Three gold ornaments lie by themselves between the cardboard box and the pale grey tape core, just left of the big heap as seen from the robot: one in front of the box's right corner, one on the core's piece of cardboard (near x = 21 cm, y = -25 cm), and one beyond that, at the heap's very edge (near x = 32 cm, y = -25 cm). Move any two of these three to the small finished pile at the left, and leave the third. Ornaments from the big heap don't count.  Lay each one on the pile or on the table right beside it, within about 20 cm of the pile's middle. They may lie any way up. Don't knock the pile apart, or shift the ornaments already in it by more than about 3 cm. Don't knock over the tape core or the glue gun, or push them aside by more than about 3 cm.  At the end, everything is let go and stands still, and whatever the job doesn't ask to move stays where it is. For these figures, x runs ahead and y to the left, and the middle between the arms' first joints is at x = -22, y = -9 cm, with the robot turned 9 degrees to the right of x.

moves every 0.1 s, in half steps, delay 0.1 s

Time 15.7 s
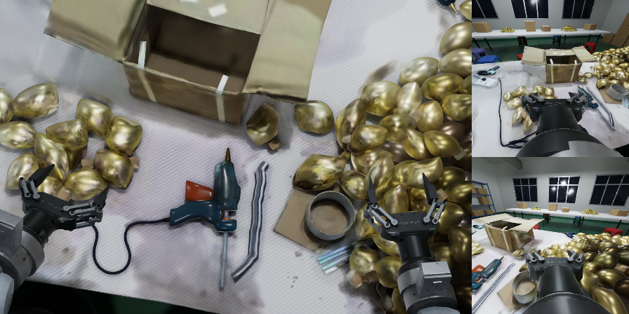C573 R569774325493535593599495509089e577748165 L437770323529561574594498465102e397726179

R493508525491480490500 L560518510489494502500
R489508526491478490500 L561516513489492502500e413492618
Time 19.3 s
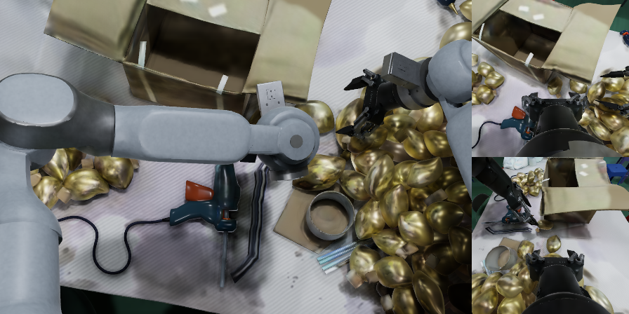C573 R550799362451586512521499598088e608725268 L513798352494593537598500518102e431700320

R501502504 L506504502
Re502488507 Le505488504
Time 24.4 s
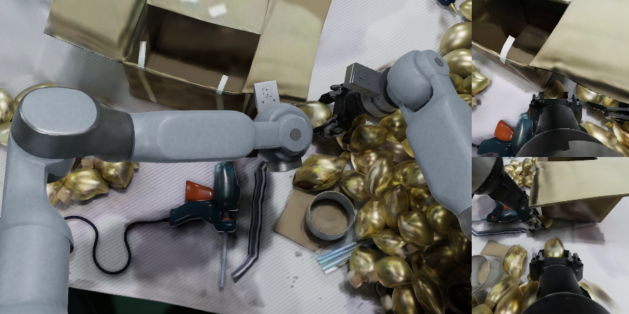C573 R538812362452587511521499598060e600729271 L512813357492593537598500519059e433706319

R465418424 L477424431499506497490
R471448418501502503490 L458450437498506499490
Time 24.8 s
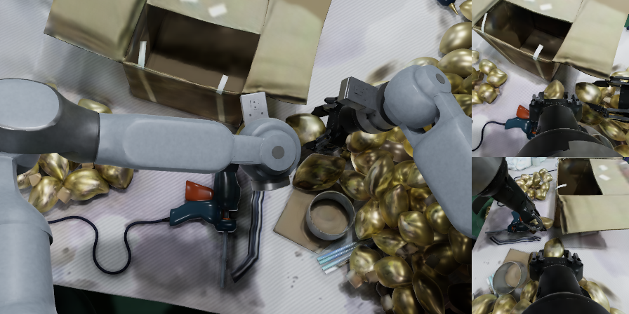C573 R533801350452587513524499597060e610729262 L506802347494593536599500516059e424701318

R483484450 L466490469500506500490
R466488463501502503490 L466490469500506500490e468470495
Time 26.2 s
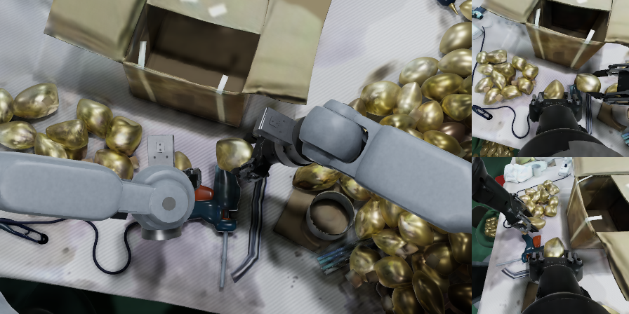C573 R498798338452586516531500595060e606707280 L470799329498593537600500505059e389688302

R445502519e455486539 L450500481501506498490
R425500514500502500490e439482549 L433506473498504499490
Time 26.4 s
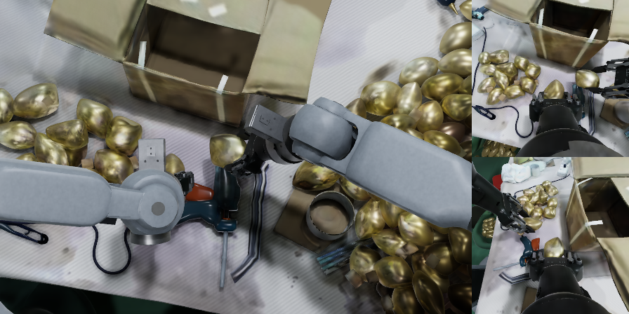C573 R492799340452586517533500594060e602706284 L465799327499593537600500503059e384687298

R457500515 L460502482
R457502515 L460504482500504500490
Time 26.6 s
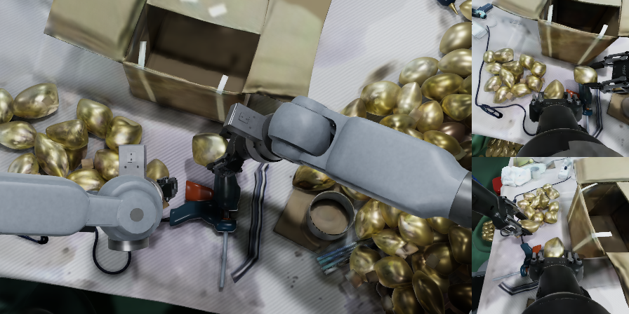C573 R486799341452586517533499594060e597705288 L459800325499593537600500503059e379686293

R445506519501504498490e447492532 L451506481500506500490
R426506517e432490538 L436514472497506501490e443500419
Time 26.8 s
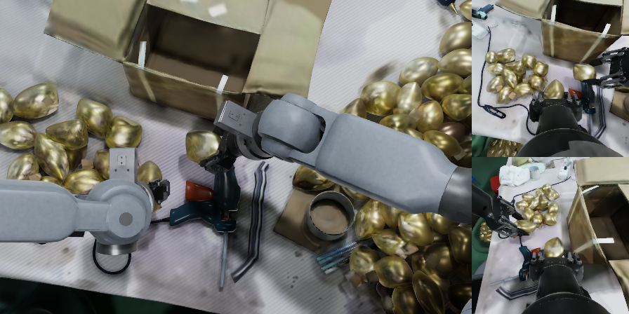C573 R483799342453587518534499594060e593705290 L456800324500593538600500500059e376686289

R455504514501502498490 L462506483e463504443
R464516513 L464520481
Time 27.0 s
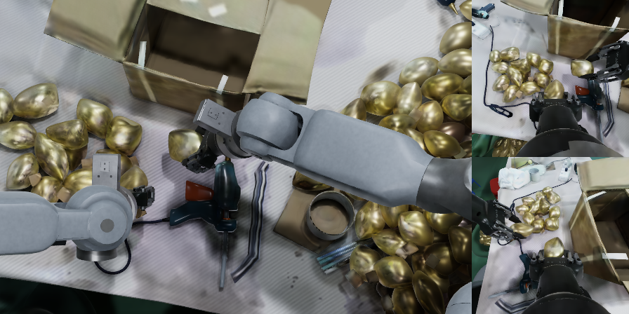C573 R475800344453587518535499594060e586705293 L449801322500593537600501499059e371686281

R454532512e444498521 L463532483
R441540505e435498524 L447544475
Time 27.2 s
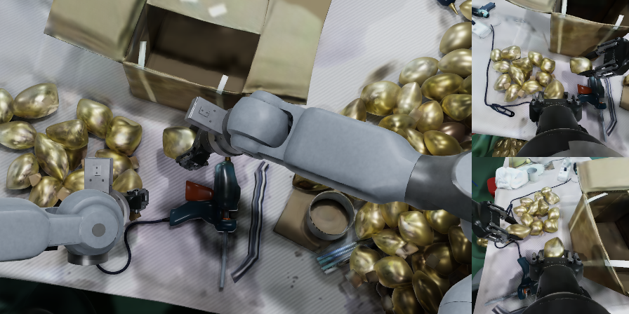C573 R472802344453587518536499593060e583705295 L447803321501593538600500498059e369686279

R467528510 L463530483
R482528509 L476530490
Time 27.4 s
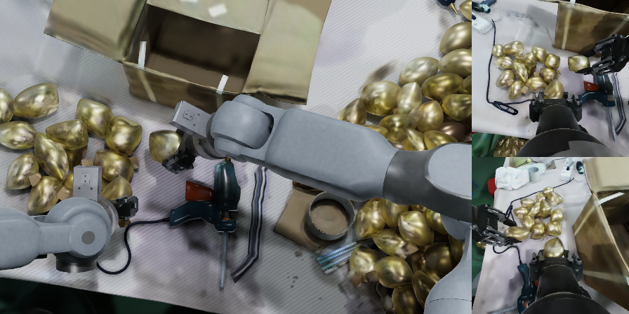C573 R466806345453587518535499594060e576706297 L442807319501593537600500498059e367686275

R487534502 L486532493
R486536497e475500506 L484532490
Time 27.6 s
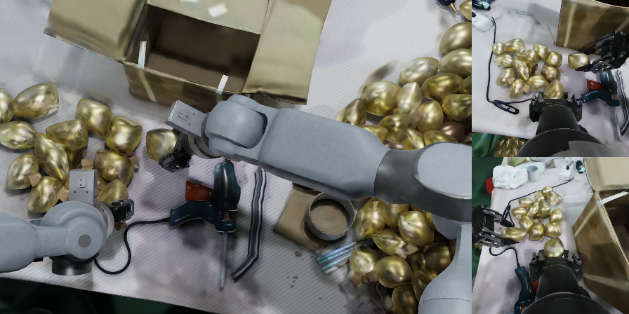C573 R465808345454587519536499593060e574706297 L441809318501593537600500498059e367686275

R489528501e477494507 L489526494
R496520505 L491522495
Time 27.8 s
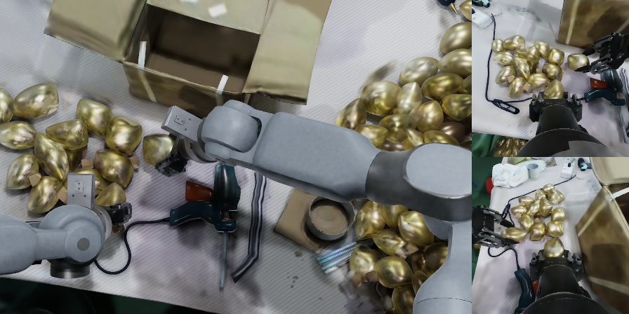C573 R462813344453587518535500594060e571707298 L439813317501593537600500498059e367687275

R498514506 L492518497e498508493
R496514501 L493514496e496506492
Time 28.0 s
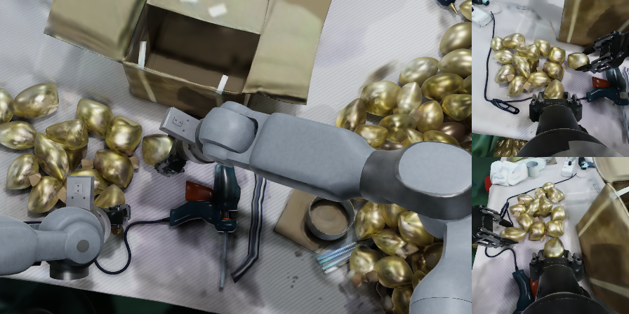C573 R462814345454587518536499593060e570707298 L439814317501593537600500498059e367687275

R496514501 L494510498
R496512501 L496510499
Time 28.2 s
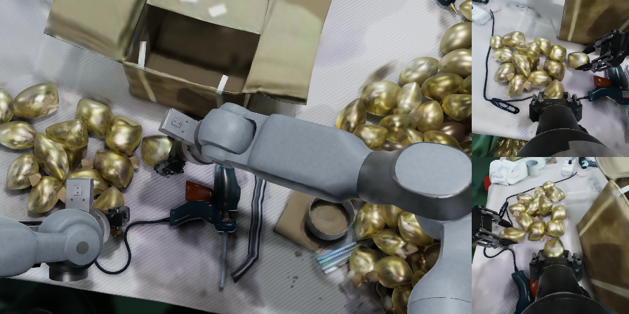C573 R462815345454587518536499593060e569708298 L438816317501593537600500498059e367688275

R496512501e490498503 L495512496
R496512499e494502500 L495512496
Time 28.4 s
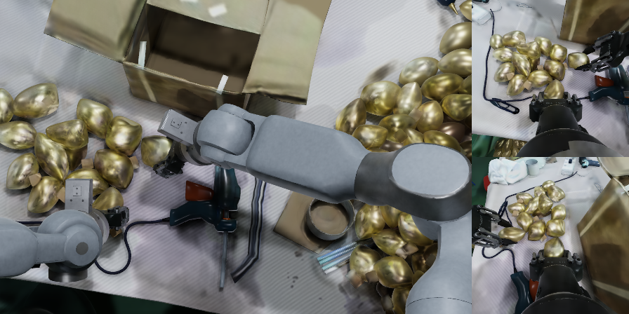C573 R461816345454587519536499593060e568709298 L438816317501593537600500498059e367688275

R498506499 L496508499
hold
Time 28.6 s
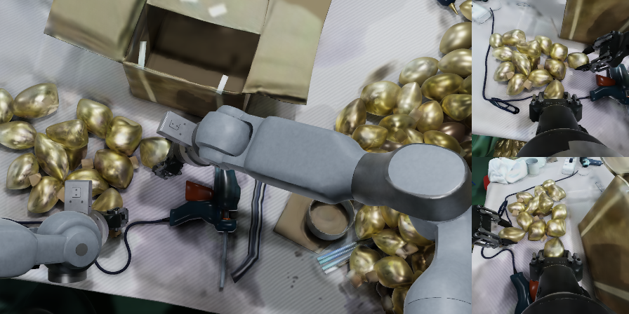C573 R461817344454587518536499593060e567709298 L437818316501593537600500498059e367688275

hold
hold
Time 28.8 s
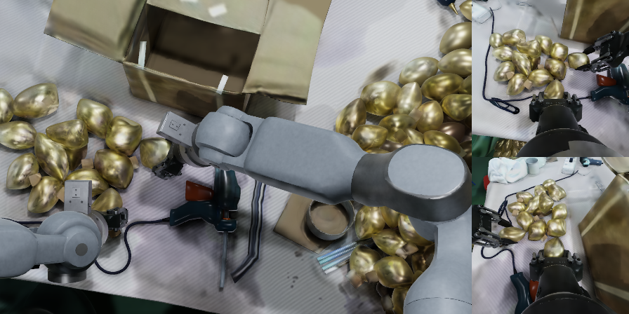C573 R461817344454587518536499593060e567709298 L437818316501593537600500498059e367689275

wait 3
R502500501500502500518 L500500500500502500519
R502500501500502500518 L500500500500502500519
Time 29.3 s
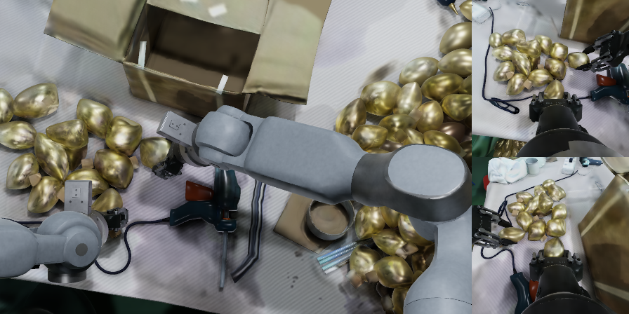C573 R461817345454587519536499593061e567709298 L438818316501593537600500498060e367689275

R501500498499500502516 L498500499500500500517
R499500497499500502506 L500500500500500500506
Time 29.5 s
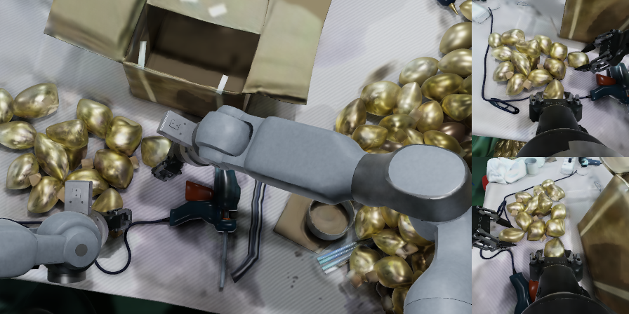C573 R461817345454587519536499593074e568709298 L438818316501593537600500497074e367689275

hold
hold
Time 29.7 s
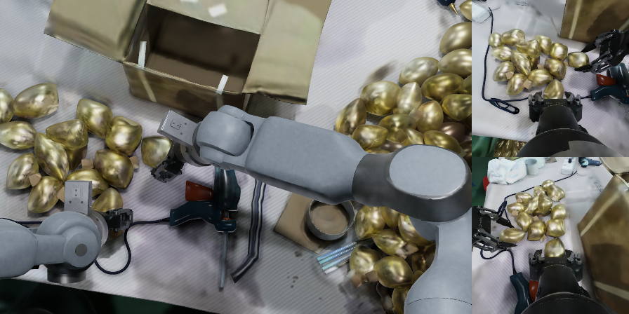C573 R461817345453586519536499593077e568709298 L437818316501593537600500498077e367689275

hold
hold
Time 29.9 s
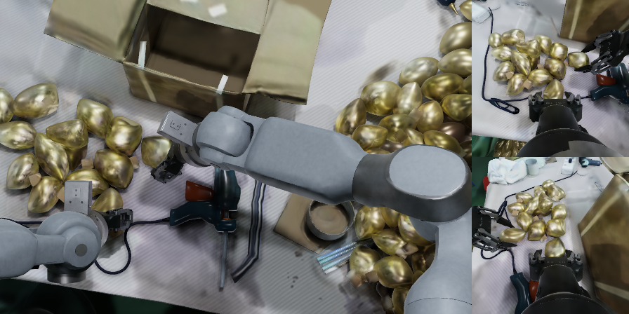C573 R461817345453586519536499593077e568710297 L437818316501593537600500498077e367689275

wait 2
R520462492 L500458483
R541424485 L499416466
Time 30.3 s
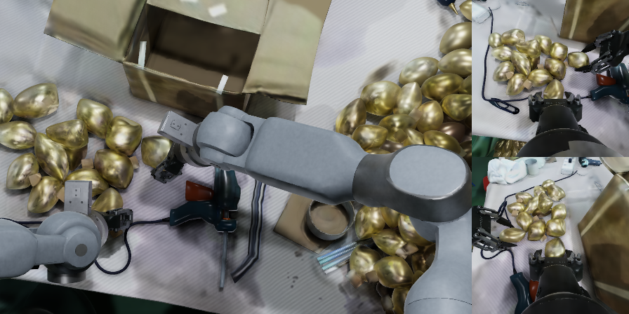C573 R462816343453587518537500593077e571708297 L436815315500593537600501498077e365687272

R553396487 L506392458
R551390481 L513388456
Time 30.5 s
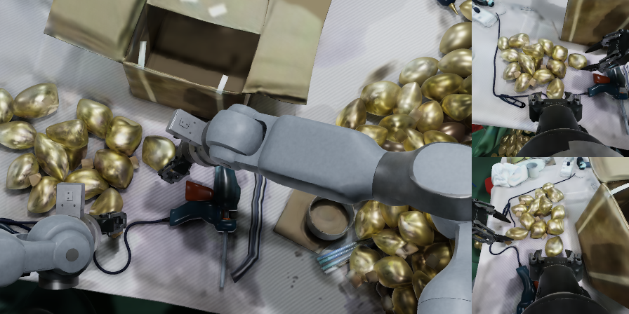C573 R467808343454587519537500593077e576704297 L436808312500593536600501498077e363684266

R528432486e540442499 L512432472
R508474496e507468504 L512476489
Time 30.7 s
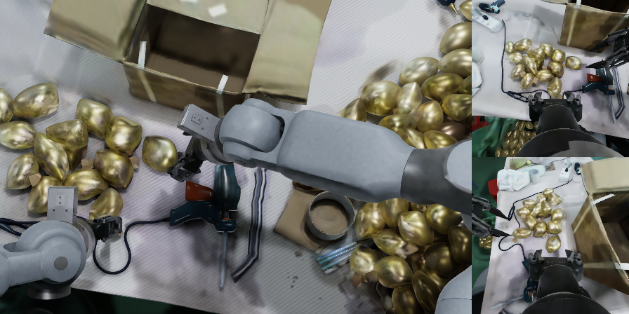C573 R471797341453586519537500593077e583698297 L437797308501593537600500497077e360682257

L502498501
L502498501
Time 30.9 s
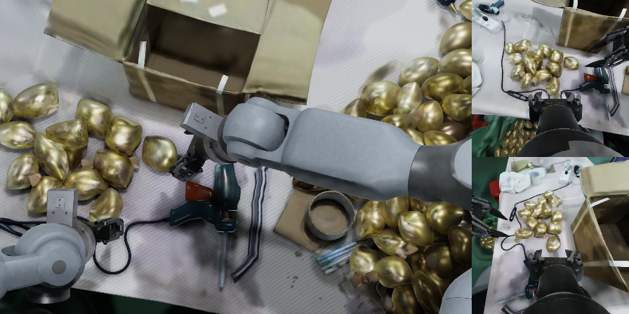C573 R472797340453586519537500593077e584696297 L437797308501593537600500497077e360681256

hold
hold
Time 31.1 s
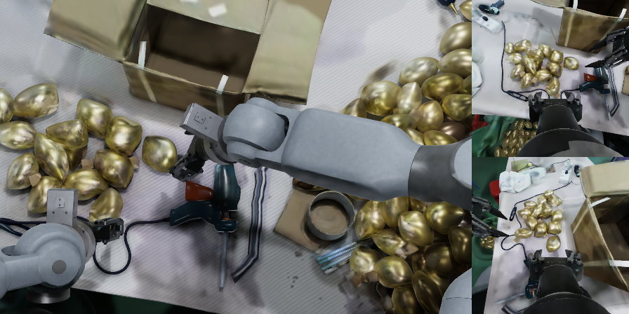C573 R472798340453586519537500593077e584696297 L437797308501593537600500497077e360681256

hold
hold
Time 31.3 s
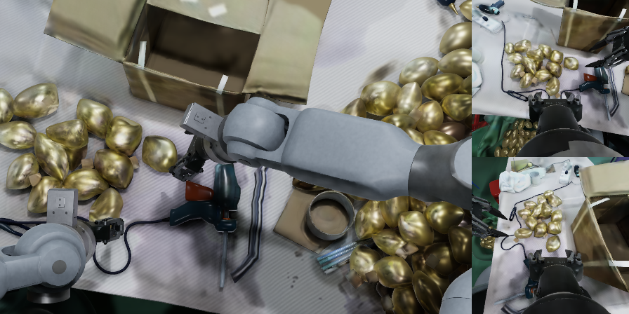C573 R472797341453586519537500593077e583696297 L437796308501593537600500497077e360681256

hold
hold
